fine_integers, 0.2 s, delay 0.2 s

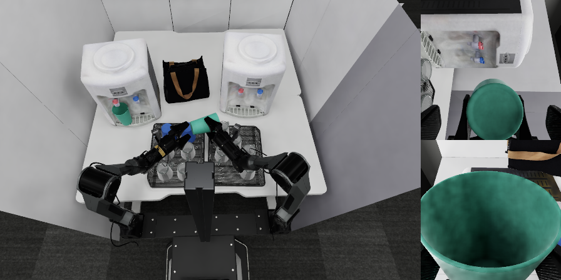R 360 -15 251, 80 60 1, -1 2 -100, 71. L 330 75 251, 67 -74 -2, 0 -2 100, 92. Camera -162 -4 1091, 47 -2 -88, -3 -100 1
35971,-1502,25070,-14295,7318,-7083,7115,33034,7489,25132,15147,5758,5848,9187

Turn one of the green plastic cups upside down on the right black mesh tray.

35946,-1503,25065,-14295,7318,-7083,2986,34472,3371,25252,15177,5758,5827,7519
